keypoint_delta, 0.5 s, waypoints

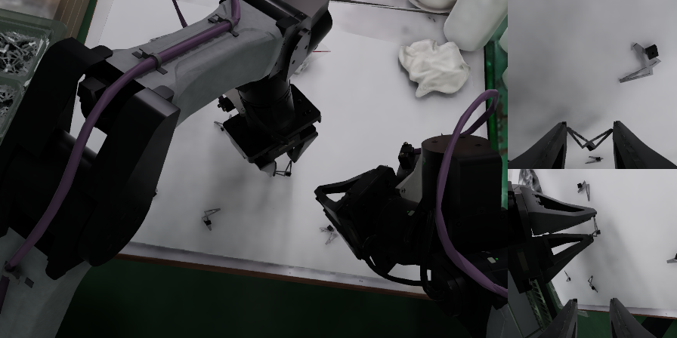R 112 617 238, -55 67 51, 47 75 -47, 21. L 63 686 319, 20 96 -17, 84 -8 54, 31. Camera 720, 4 91 41, 100 -4 0

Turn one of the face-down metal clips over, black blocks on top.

R475515515506497507500492512 L465495504544461441562454432
